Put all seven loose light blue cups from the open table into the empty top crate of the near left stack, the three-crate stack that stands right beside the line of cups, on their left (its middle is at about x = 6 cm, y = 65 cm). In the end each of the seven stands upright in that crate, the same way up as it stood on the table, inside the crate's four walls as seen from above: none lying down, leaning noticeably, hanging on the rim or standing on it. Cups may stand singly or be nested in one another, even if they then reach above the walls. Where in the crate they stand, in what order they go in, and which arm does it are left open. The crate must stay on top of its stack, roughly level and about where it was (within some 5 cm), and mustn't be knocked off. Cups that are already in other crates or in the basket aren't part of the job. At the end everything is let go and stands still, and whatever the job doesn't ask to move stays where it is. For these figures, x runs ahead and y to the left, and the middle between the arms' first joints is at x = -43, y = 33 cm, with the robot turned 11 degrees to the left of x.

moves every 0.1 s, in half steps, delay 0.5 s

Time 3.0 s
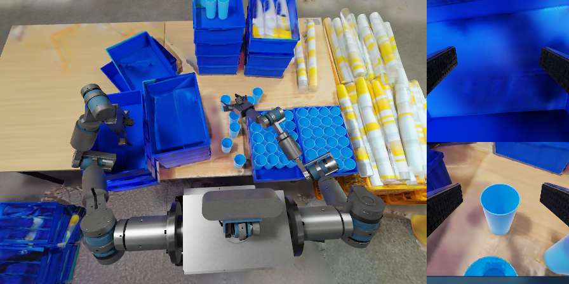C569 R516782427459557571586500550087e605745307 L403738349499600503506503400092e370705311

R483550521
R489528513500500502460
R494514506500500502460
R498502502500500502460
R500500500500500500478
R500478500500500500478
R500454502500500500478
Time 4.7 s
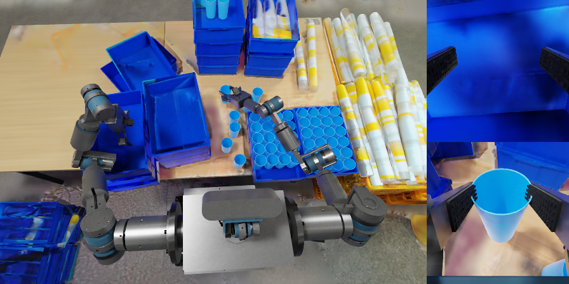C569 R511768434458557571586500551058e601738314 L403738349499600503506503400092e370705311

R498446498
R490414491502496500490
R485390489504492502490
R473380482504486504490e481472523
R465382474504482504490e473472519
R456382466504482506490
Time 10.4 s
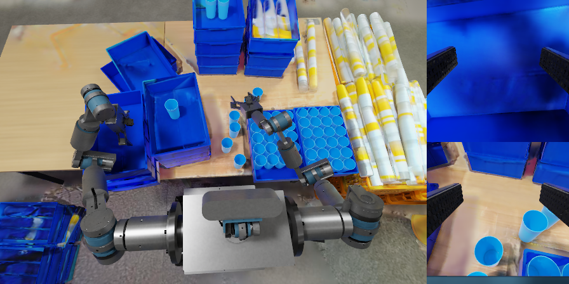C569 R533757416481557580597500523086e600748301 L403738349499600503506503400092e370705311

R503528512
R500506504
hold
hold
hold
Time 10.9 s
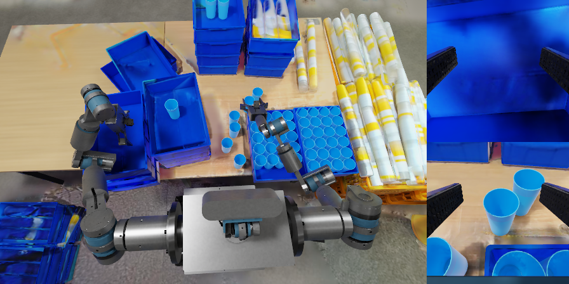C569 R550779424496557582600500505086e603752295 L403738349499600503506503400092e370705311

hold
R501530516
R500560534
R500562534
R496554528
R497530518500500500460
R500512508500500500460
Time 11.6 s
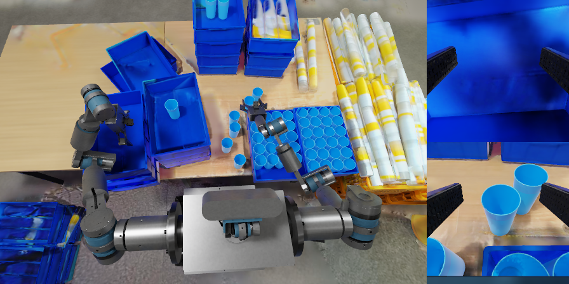C569 R550783426496557582600500505086e603752295 L403738349499600503506503400092e370705311

R500504504500500500460
R500500500500500500478
R500484500500500500478
R500470500500500500479
R498446500
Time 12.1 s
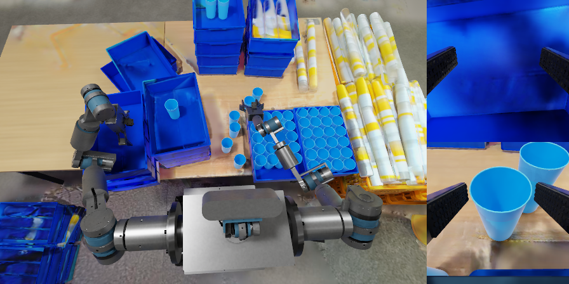C569 R550795432496557582600500505067e601751296 L403738349499600503506503400092e370705311

R502428500
R502410502
R500402500
R500412500
R500426500
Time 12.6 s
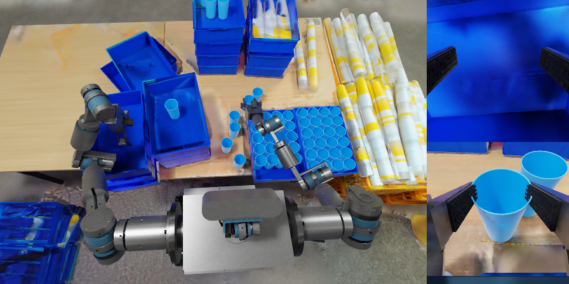C569 R549791432496557582600500505057e601751298 L403738349499600503506503400092e370705311

R500460502
R500488502
hold
hold
hold
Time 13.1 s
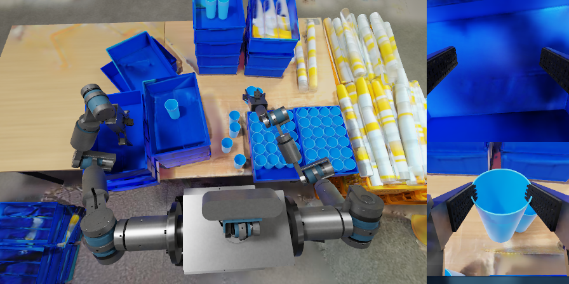C569 R549768432496557582600500505057e600747303 L403738349499600503506503400092e370705311

hold
R472476492500490500490
R447450487502480500490
R425426482504472502490
R413414479504466504490
R409408477504466504490
R409408477504466504490
R407410477504466504490
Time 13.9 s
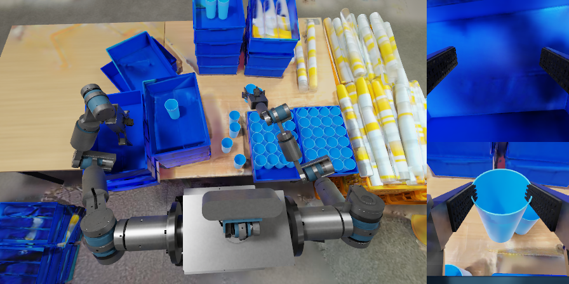C569 R545762431492557582599500510057e599745306 L403738349499600503506503400092e370705311

R409410477504466502490
R407408477506466502490
R407408477506466504490
R405410475504464504490
R403412473504464504490e445448525
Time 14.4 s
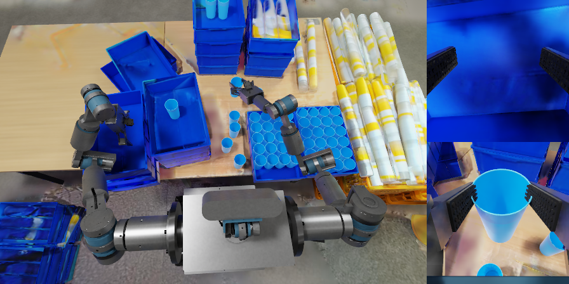C569 R522739426465554577591501541057e598738314 L403738349499600503506503400092e370705311

R393430470506468506490e435464508
R380448465505470510490
R382470465507474512490
R386488464509480513490
R394520468506484508490
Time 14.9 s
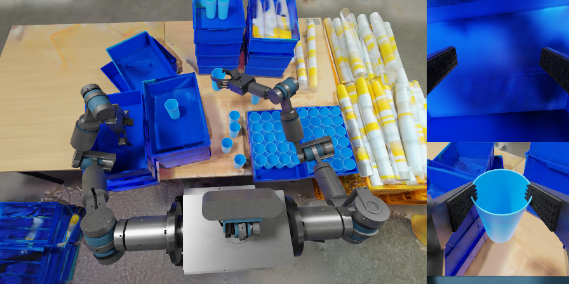C569 R497716420441549564573500568057e591726323 L403738349499600503506503400092e370705311

R401544475502484504490
R429574488494490494490
R454596499489496483490
R472602504489498479490
R480598507489500479490
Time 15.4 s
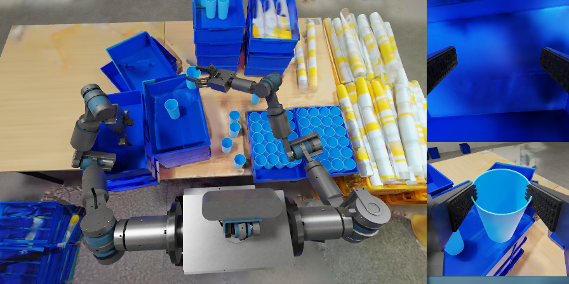C569 R468707412424539551555500583057e578721323 L403738349499600503506503400092e370705311

R488576505493500486490
R490552503495500490490
R496532504
R498514500
R500508500500500500521
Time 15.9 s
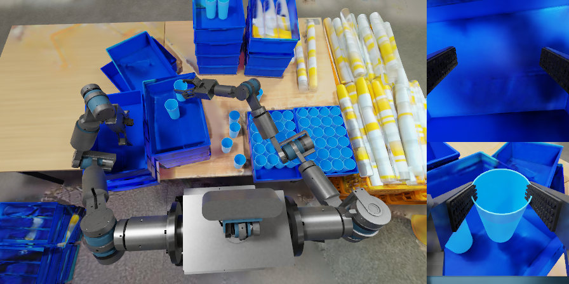C569 R454730410425551543550501587057e570719321 L403738349499600503506503400092e370705311

R500504502502500500522
R500502500502500500519
R500502500500500500505
hold
hold
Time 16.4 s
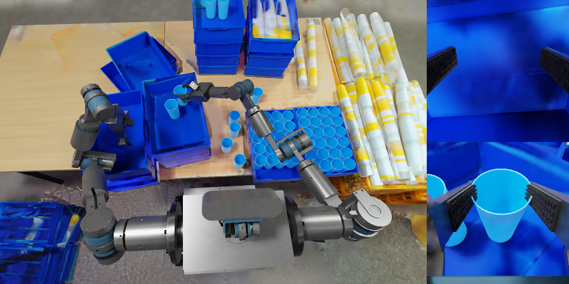C569 R452740411429557541550500587058e567716321 L403738349499600503506503400092e370705311

hold
hold
R512468493
R523436487
R542436494500502500500
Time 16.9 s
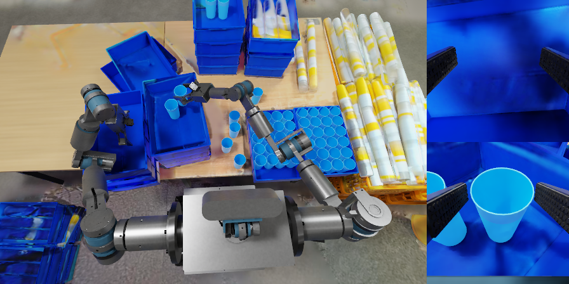C569 R452741411429557541550500587077e567716321 L403738349499600503506503400092e370705311

R556448501500506500500
R577474514500512500506
R591496523500514500506
R613512530500518500508
R624512535500520500506
R628530535500522498506e547550479
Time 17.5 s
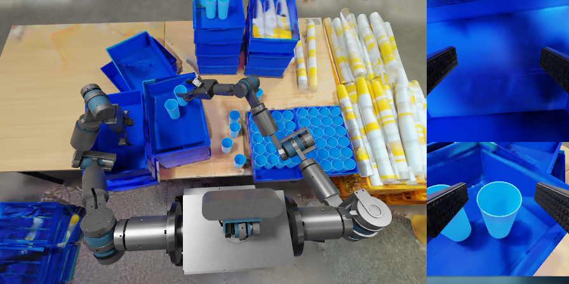C569 R458730409429557542551500586077e571716323 L403738349499600503506503400092e370705311

R624540533500524498500e542554470
R617556530498526500500
R615562530500526500500
R615566530500524500500
R615566530500524500500
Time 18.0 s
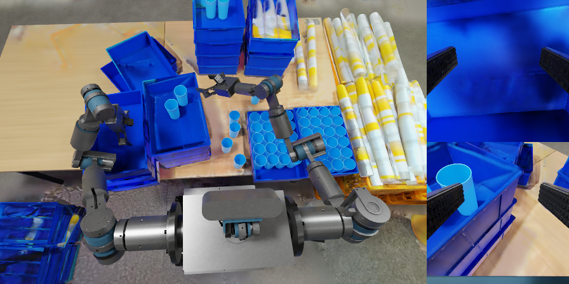C569 R485729416436556553564500577084e584725322 L403738349499600503506503400092e370705311

R615566530500526500500
R615566528500524500500
R615566528498524498500
R615566528498526500500
R613564530500524500500
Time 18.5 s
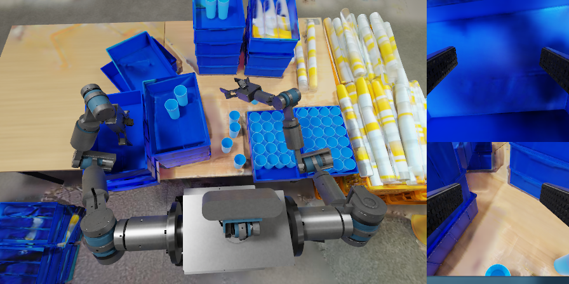C569 R516744424450557566579500561086e596738313 L403738349499600503506503400092e370705311

R615566528500524498500
R594572531500522500500
R572580532500516500500
R537568526500508500500
R511556523
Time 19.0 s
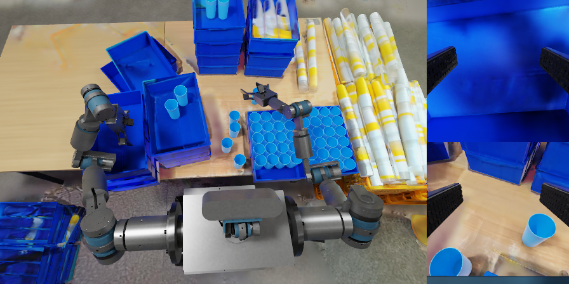C569 R546760432466557575591500541086e607747304 L403738349499600503506503400092e370705311

R501530512
R500508502
hold
hold
hold
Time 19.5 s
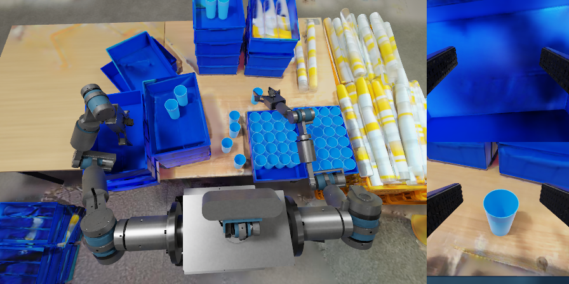C569 R565779439478557579596500527086e611750298 L403738349499600503506503400092e370705311

R493530518
R488558533
R488558531
R488550527
R493528518500502500460
R496514508500502500460
R498504504500500500460
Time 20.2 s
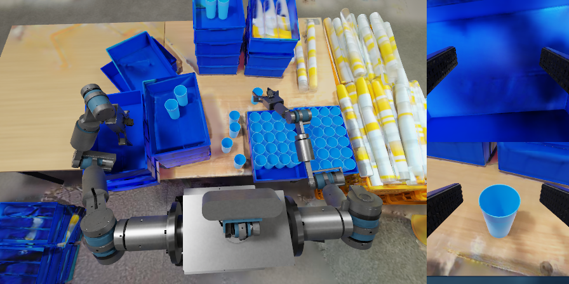C569 R564786443478557579596500527086e610749299 L403738349499600503506503400092e370705311

R500500500500500500476
R500476500500500500476
R500456500500500500476
R502420500
R502394500
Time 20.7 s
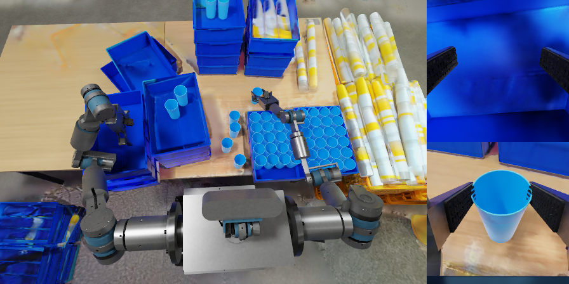C569 R562795448478557579596500527060e607748302 L403738349499600503506503400092e370705311

R502392502
R502404500
R502446500
R500484502
hold
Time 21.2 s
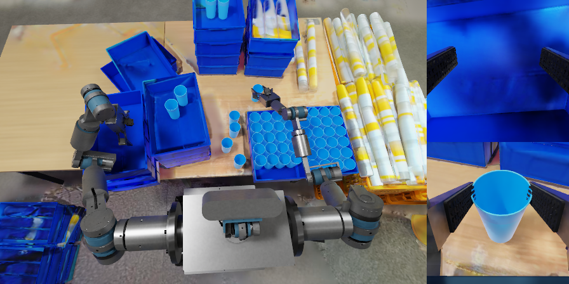C569 R561783447478557579596500527060e607747303 L403738349499600503506503400092e370705311

hold
hold
hold
R475478483500492500490
R450456465500484500490
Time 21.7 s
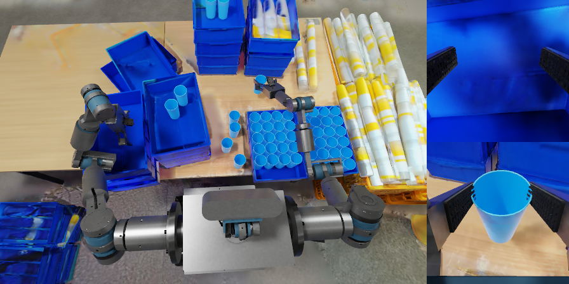C569 R562766448478556580596500527060e607743308 L403738349499600503506503400092e370705311

R427436450502480502490
R415424441502476502490
R409420439502474502490
R411418439502474502490
R409420439502474500490
R409420439502476500490
R409418439502476502490
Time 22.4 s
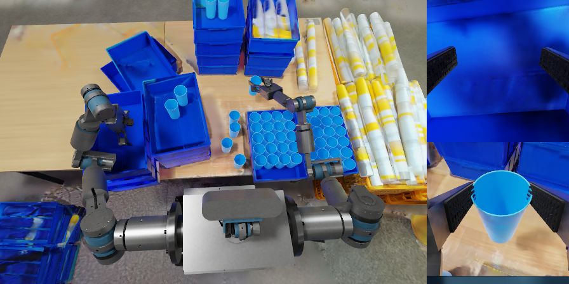C569 R550757440469556576593500538060e607743308 L403738349499600503506503400092e370705311

R409418439502474502490
R409418439502474502490
R409418437502474502490
R405426435502474502490
R402432433502476502490
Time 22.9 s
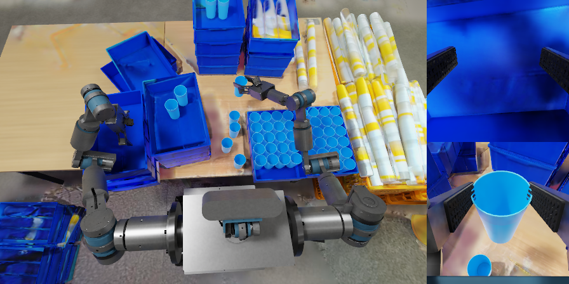C569 R526736423451555568581501558060e601738314 L403738349499600503506503400092e370705311

R398446428502478502490e436474504
R396454426504478502490e432480494
R392468424504480504490
R390478422504482504490
R390488420502484506490
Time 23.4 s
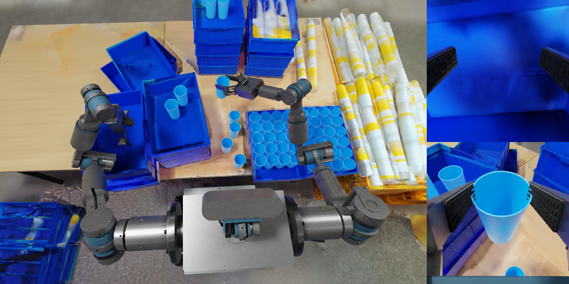C569 R502715407435553555565501576060e591729321 L403738349499600503506503400092e370705311

R390496420502484506490
R390502420504484506490
R388502420504486506490
R400518428502488502490e473500486
R409534437500488500490e484498493
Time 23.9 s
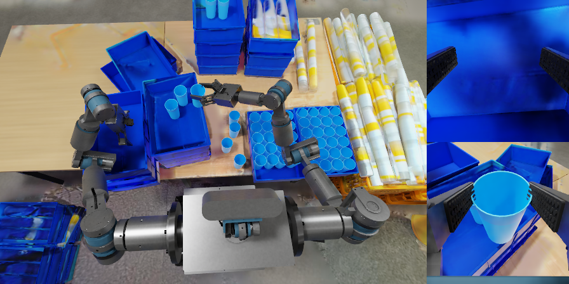C569 R474706387425549544550500586060e576725319 L403738349499600503506503400092e370705311

R438570463498492494490
R461598482497496488490
R478610497495500486490
R486606501495500486490
R492582504497500490490e512504505
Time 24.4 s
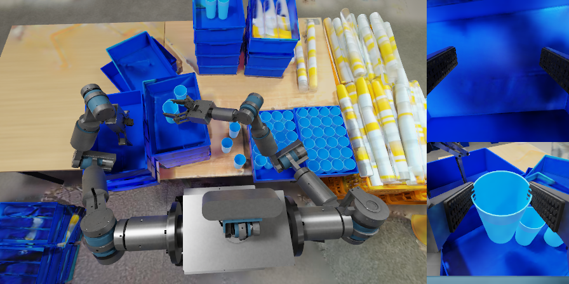C569 R446709367418546534539501592060e566726313 L403738349499600503506503400092e370705311

R494558502496500494490e513502511
R498534504
R500516502
R500508500500500500519
R500506500500500500519
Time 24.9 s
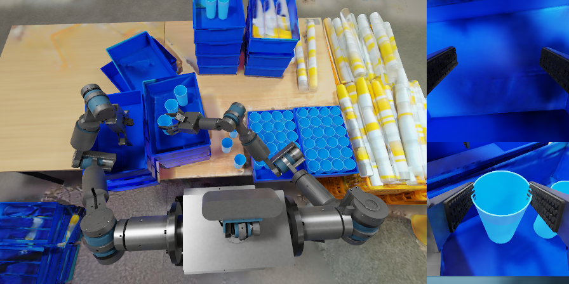C569 R438734364422555531537500593060e564729309 L403738349499600503506503400092e370705311

R500502500500500500517
R500500500500500500505e508498508
Re508498508
hold
hold
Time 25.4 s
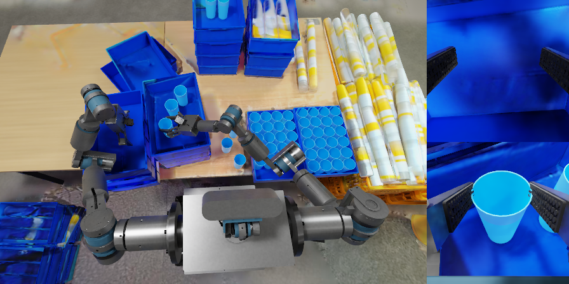C569 R437740364424557530537500593067e566730310 L403738349499600503506503400092e370705311

hold
R512468495
R525434489
R544434498500504500500
R560450509500508500500
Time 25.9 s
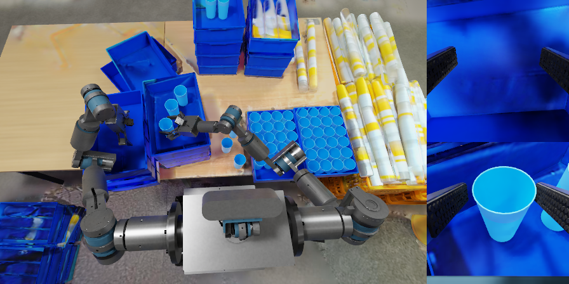C569 R437741364424558530537500593076e567730311 L403738349499600503506503400092e370705311

R587474529500516498500
R606492542500524496500
R620500549500526496507
R626500549498528498507
R627502551498528498507
R625504551498528496500
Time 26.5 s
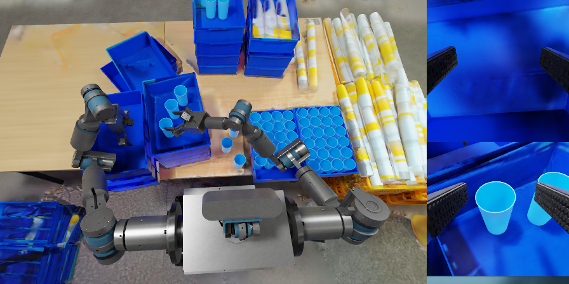C569 R448728364425557533541500591076e570728315 L403738349499600503506503400092e370705311

R623520551498530496505
R622534549498532498500e545536476
R610562542498532498500e544548460
R598582537498530498500
R586600531496530498500
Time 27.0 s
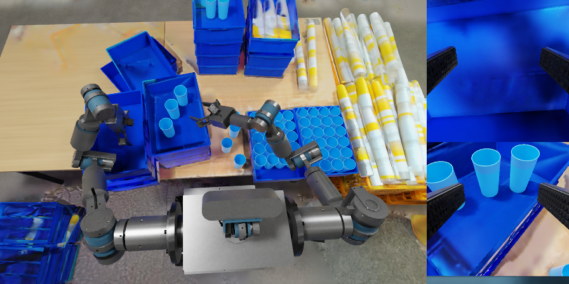C569 R479727377437559550562500578083e584733316 L403738349499600503506503400092e370705311

R577610528496530498500
R573612526498528498500
R573612526498528498500
R561612527498524498500
R546614531498518498500
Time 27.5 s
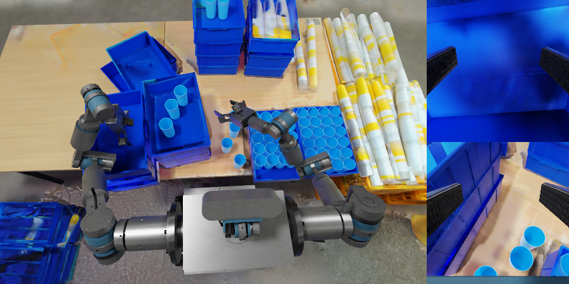C569 R509741389455561565582500557085e596743308 L403738349499600503506503400092e370705311

R521590525498510498500
R501564520
R497532512
R500508502
hold
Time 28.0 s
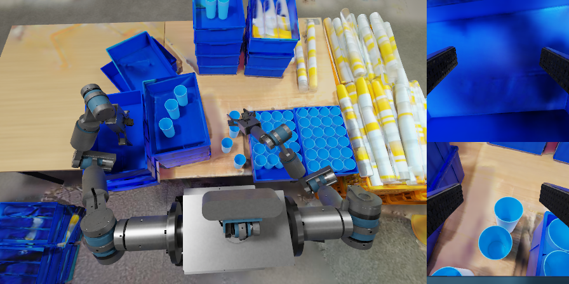C569 R526770397472563572594500535085e605753294 L403738349499600503506503400092e370705311

hold
hold
hold
R497520510
R495540520
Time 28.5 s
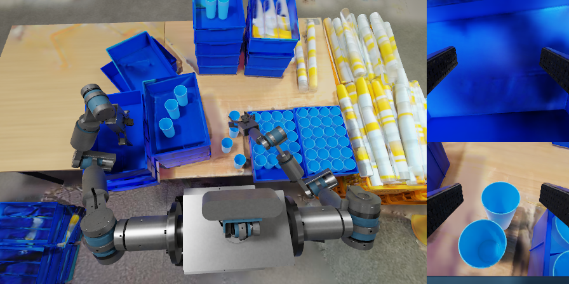C569 R528781400475564573595500533085e607755290 L403738349499600503506503400092e370705311

R493548524
R491550524
R493540520
R493530516
R495518510500500500460
R498510504500500500460
R498504502500500500460
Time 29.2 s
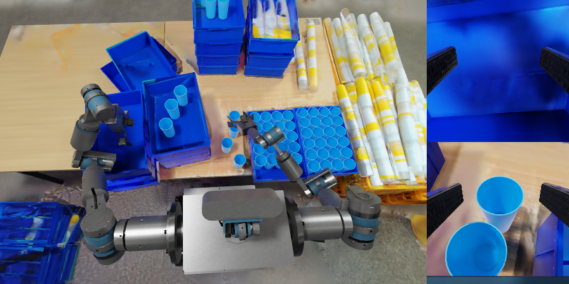C569 R527790404475564573595500533086e606755290 L403738349499600503506503400092e370705311

R498500500500500500475
R500484500500500500475
R500470500500500500475
R500446500
R500428500
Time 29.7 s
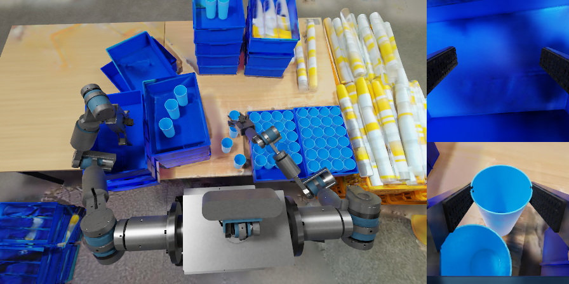C569 R526796407475564573595500533061e605755290 L403738349499600503506503400092e370705311

R498410502
R498400500
R500410502
R500424502
R500460500
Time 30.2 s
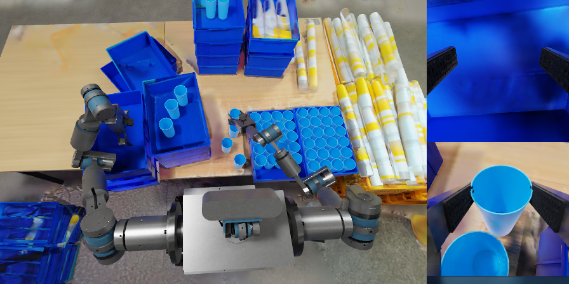C569 R526788406475564572595500532061e605753293 L403738349499600503506503400092e370705311

R498488500
hold
hold
hold
R482470495502492502490
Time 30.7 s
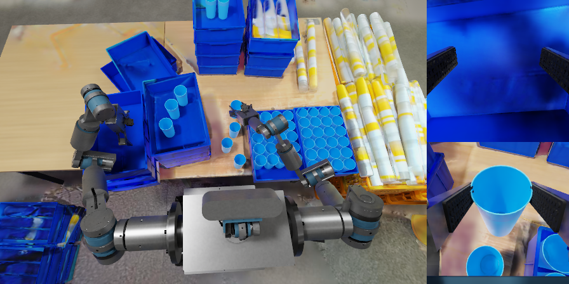C569 R526766407475564573595500532061e601749301 L403738349499600503506503400092e370705311

R466440492502482502490
R453414489504476502490
R445396487504472504490
R439390485504470504490
R439388485506470504490
R439390485506470504490
R441390485504470504490
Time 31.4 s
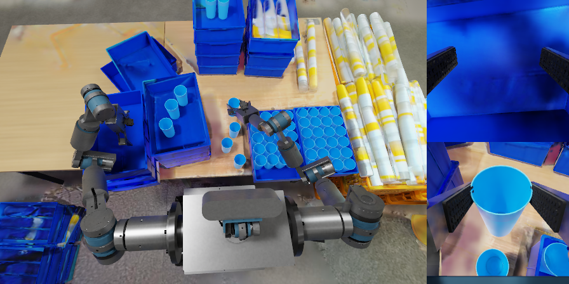C569 R521757405468563571591500541061e600746305 L403738349499600503506503400092e370705311

R437392485504468504490
R433392482506468504490e448444533
R413416477506470506490e435460512
R393440472505470510490
R395470472505474510490
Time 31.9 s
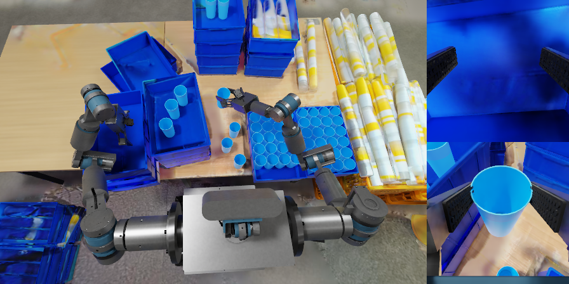C569 R505729401448559562576500565061e596734318 L403738349499600503506503400092e370705311

R403494475504480508490
R409526479502484504490
R415550483500486500490e459510478
R442580491494492492490
R466598498491496485490
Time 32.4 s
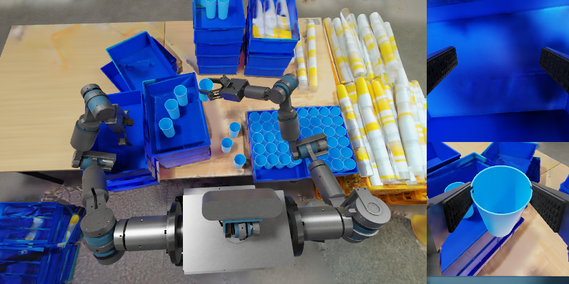C569 R483708396429553547555500583061e584722324 L403738349499600503506503400092e370705311

R480602505493498484490
R484596505493500484490
R490572503495500488490
R494550502496500492490
R496530502
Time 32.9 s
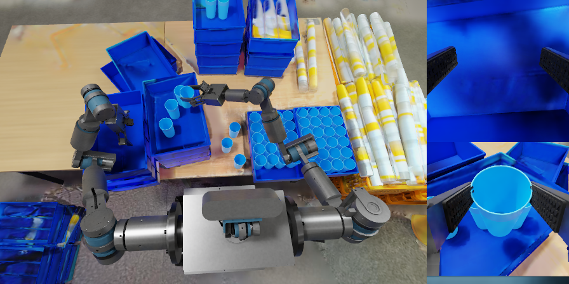C569 R463720393425554538545500589061e575723321 L403738349499600503506503400092e370705311

R498518500
R500508500500500500518
R500506500500500500518
R500502500500500500516
R500500500500500500505
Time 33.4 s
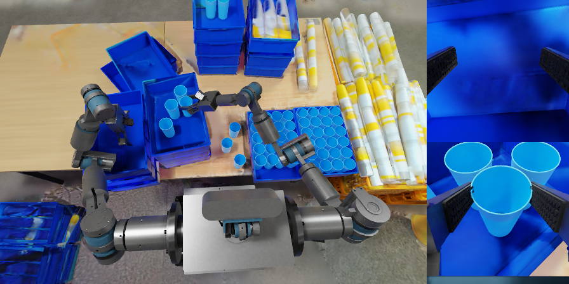C569 R461740394431564534545500590061e572723319 L403738349499600503506503400092e370705311

hold
hold
R510472495
R523440489
R541436488500502500500
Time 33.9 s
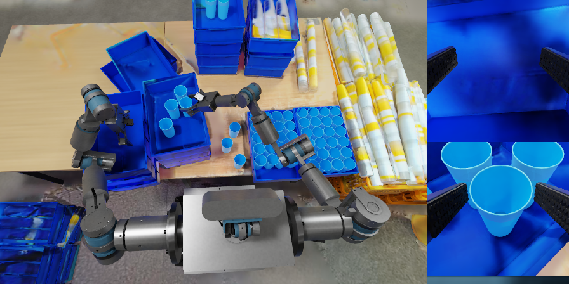C569 R460741394431564534544500590076e572723319 L403738349499600503506503400092e370705311

R553444485500506500500
R571468484500512500505
R583490485500514498505
R603506484498518498508
R617508480498522498506
R617532478500524496506
